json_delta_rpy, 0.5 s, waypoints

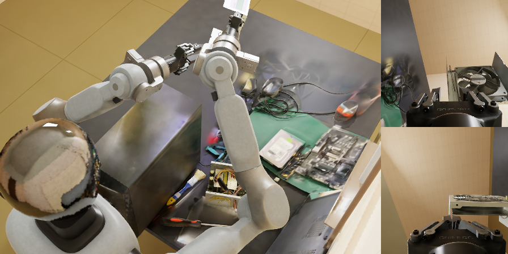R 723 133 606, 87 45 -21, -28 10 -95, 2. L 631 196 488, 95 -1 -30, 29 -13 95, 35. Camera -145 -450 1473, 44 39 -81, 66 -75 0

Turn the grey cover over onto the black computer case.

{"right": {"position": {"x": 0.0, "y": -0.3, "z": 0.1}, "grip": 0.00}, "left": {"position": {"x": 52.0, "y": -6.4, "z": -22.0}, "rotation": {"roll": -2.0, "pitch": 0.3, "yaw": -0.5}, "grip": 0.33}}
